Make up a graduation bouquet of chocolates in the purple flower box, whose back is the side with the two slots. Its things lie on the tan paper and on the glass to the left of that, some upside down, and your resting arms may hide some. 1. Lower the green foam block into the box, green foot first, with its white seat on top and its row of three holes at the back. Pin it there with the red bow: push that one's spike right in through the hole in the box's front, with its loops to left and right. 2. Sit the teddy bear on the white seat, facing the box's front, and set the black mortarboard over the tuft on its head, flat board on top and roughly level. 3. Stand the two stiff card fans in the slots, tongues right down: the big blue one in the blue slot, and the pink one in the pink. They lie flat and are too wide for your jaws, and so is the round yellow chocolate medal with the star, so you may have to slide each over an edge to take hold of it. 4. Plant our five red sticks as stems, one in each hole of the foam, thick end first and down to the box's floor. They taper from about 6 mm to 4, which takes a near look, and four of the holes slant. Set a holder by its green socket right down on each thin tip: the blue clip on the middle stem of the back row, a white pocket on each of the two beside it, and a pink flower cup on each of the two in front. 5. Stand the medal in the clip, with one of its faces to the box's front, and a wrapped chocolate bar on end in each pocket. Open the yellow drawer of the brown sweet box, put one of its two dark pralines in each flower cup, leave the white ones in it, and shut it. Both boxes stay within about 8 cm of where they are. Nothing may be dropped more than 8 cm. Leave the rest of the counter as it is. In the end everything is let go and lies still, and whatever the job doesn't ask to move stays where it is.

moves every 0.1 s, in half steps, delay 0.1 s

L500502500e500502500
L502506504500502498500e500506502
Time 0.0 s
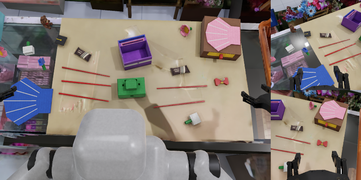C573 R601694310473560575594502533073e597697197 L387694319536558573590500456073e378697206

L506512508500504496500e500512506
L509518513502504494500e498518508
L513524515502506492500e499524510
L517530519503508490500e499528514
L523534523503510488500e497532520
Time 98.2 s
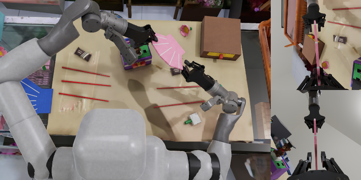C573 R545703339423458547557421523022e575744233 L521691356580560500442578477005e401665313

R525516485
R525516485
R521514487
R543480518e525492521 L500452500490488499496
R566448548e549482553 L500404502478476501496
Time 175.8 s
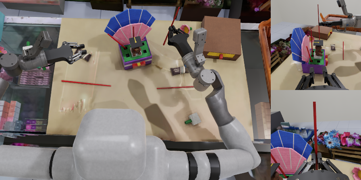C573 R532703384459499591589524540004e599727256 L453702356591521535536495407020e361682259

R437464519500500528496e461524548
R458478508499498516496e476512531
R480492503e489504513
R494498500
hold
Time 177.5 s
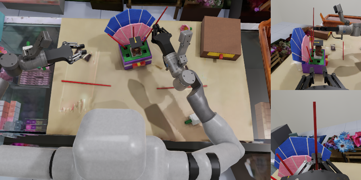C573 R519709385460493591585535540004e591734261 L453702356591521535536495407020e361682259

hold
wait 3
R500502500
R498504500
R498506500
R498508500
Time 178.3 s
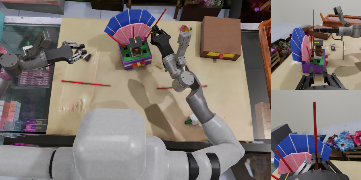C573 R519710385460493591585535540004e590734260 L453702356591521535536495407020e361682259

R498508500
R496506500
R496506500
R498506500
R498508500
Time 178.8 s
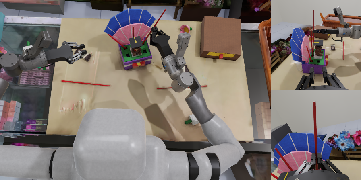C573 R518711385460493591585535540004e590735260 L453702356591521535536495407020e361682259

R496508500
R496508500
R496508500
R498508500
R498508500
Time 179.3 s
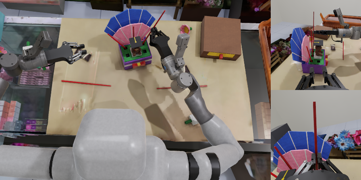C573 R518712385460493591585535540004e590735260 L453702356591521535536495407020e361682259

R498508500
R496508500
R496508500
R496508500
R498504500
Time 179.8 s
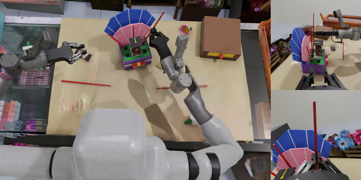C573 R517714385460493591585535540004e589736259 L453702356591521535536495407020e361682259

hold
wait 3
R494512498
R490524497
R488532497
R490532497
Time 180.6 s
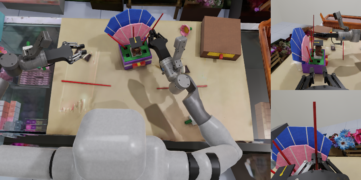C573 R516717384460493591585535540004e589736259 L453702356591521535536495407020e361682259

R490528497
R490528497
R490528497
R490526497
R490526497
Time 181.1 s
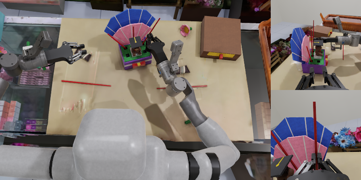C573 R513723384460493591585535540004e587738258 L453702356591521535536495407020e361682259

R490526497
R494520498
R494516500
R494514500
R496512496500502500517
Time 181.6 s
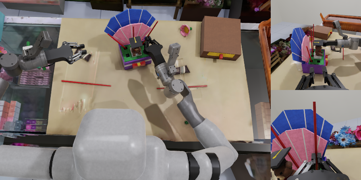C573 R512728383460493591585535540004e586739257 L453702356591521535536495407020e361682259

R502506492502502500516
R502502494500500500513
hold
R505498488
R509498478
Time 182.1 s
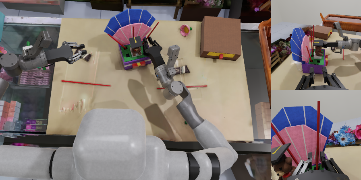C573 R512729382460493591585535540019e586739256 L453702356591521535536495407020e361682259

R509502480
R515496485500498498500
R523488487500496496500
R527486487500494494500
R525486487500494494500
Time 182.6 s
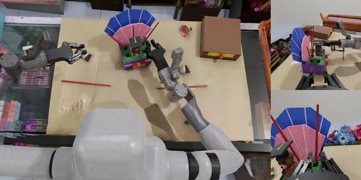C573 R516727378457494590584533542019e591735252 L453702356591521535536495407020e361682259

R525486487500494494500
R517490491
R542472492499486490500
R569452488495474484500
R595432493499474476500
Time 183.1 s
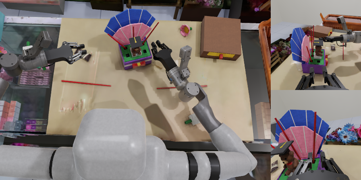C573 R525722375446499584580529552019e601724250 L453702356591521535536495407020e361682259

R591434491499474476500
R593438493499474478500
R594436495499474478500
R596436497499476476500
R596432497499476478500
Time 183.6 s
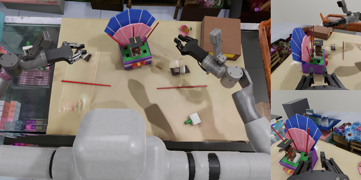C573 R546707371427513567568516572019e614702249 L453702356591521535536495407020e361682259

R596432497499476478500
R596430497499476480500
R560448503503488490500
R522468509
R500496502
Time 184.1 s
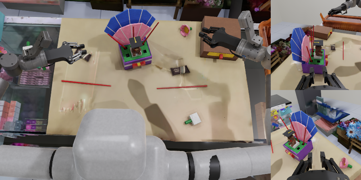C573 R562696370419523554558509581019e616695254 L453702356591521535536495407020e361682259

hold
hold
L508504498498502502500e502500506
L532516492496510506500e503498524
L565534479491520516500e509494551
L590554465487528525500e516486575
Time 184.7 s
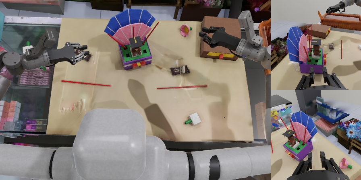C573 R562695370419523554557509581019e616695255 L460705354592527528531493405020e363680265

L601566451486536533500e527474592
L601578439488540543500e539460602
L584588434489540555500e552446605
L558596435494538566500e565432602
L527594443500534570500e577420592
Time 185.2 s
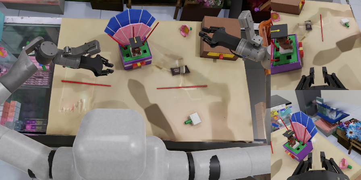C573 R562695370419523555558509581019e616695255 L481727339576565495503490401020e374670287

L494588458504530574500e586412577
L465576476510524577500e593408561
L444556497514518573500e594412543
L433534512516512567500e587420527
L435518521517506555500e575434514
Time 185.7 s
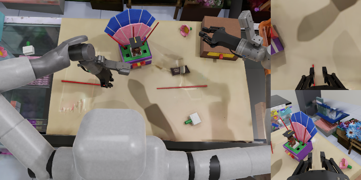C573 R562695370419523555558509581019e616695255 L471744334520598493489495401020e393651301

L447506521516504541500e558450505
L465500514511502525500e534470500
L486500505503502510500e516488501
L496500502
hold
